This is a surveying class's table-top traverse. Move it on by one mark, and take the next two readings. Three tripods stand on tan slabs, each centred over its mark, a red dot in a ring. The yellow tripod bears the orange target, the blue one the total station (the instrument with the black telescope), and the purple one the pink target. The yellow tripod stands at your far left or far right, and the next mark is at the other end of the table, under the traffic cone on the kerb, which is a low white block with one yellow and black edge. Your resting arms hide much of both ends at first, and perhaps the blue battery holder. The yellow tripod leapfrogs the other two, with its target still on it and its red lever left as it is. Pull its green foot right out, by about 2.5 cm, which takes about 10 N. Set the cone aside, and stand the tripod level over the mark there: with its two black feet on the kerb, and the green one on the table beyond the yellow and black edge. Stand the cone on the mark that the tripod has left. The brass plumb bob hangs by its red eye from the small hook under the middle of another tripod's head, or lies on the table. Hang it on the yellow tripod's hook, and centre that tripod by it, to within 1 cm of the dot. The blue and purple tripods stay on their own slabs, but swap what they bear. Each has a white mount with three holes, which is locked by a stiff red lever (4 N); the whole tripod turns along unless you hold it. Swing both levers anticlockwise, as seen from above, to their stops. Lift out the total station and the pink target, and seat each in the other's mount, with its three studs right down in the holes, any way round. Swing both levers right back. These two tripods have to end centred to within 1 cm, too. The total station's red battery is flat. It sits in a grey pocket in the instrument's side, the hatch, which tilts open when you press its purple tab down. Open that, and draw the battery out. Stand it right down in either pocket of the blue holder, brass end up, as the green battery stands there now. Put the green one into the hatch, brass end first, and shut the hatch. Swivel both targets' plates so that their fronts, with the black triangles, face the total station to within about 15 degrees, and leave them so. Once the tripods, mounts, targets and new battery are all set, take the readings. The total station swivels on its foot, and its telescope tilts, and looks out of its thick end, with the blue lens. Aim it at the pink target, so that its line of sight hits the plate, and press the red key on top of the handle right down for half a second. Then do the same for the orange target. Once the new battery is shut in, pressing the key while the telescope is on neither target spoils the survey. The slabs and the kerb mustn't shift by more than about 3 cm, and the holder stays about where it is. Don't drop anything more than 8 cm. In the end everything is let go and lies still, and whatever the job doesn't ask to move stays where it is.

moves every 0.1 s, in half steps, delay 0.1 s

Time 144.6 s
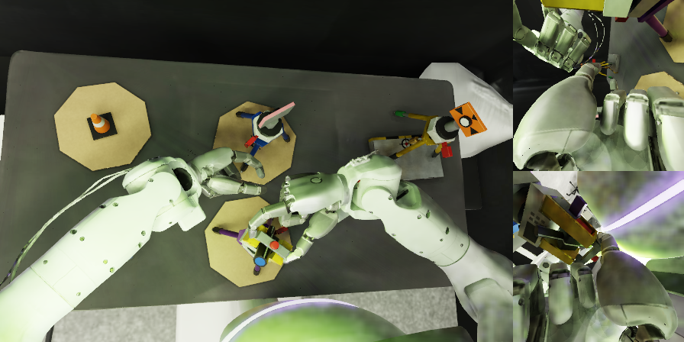C576 R535651243446539426580499441060e644646218 L536672270587530461506572569035e439620207

R502514502 L534560450490550527500e556504558
R502514502 L518536469495532518500e538502537
R502514502 L507512490498510506500e515502513
R502514502
R502514500
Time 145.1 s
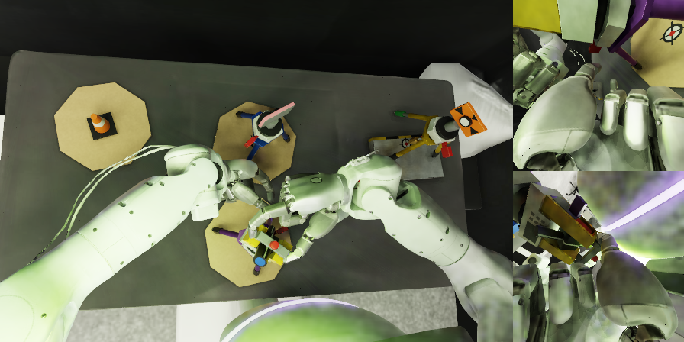C576 R535651243446539426580499441060e644646218 L542682261565539435513578561035e449621218

R502514500
R502514502
R504514502
R504514502
R502514502
R502514502
R502514502
R502514500
R502514500
R502514502
R502514502
R502514500502502496490
R504514500
R504516500
R502516500
R502516500500500496490
